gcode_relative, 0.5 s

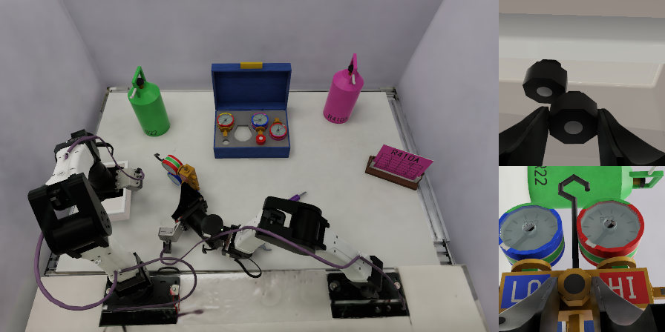R 269 201 86, 71 70 0, -1 1 100, 22. L 272 459 64, 5 1 -100, -99 -11 -5, 32. Camera -173 20 939, 52 -1 -85, -2 -100 0

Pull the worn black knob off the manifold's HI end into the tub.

T1 G91 G1 X0.0 Y0.0 Z0.0 A0.0 B0.0 C0.0 S0.0
T2 G91 G1 X0.8 Y0.2 Z-0.8 A0.1 B-0.1 C-0.1 S0.0
